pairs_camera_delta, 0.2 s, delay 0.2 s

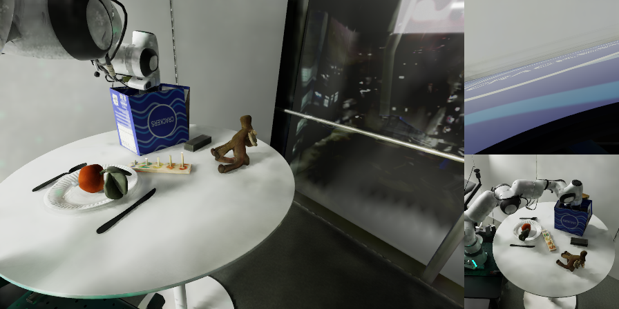R -350 -141 926, -14 81 57, 83 -22 52, 63. Camera 374, 4 -90 -44

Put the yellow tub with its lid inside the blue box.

position x=+0 y=+4 z=-3 rotation rx=-0.5 ry=-0.3 rz=+0.2 grip=-1
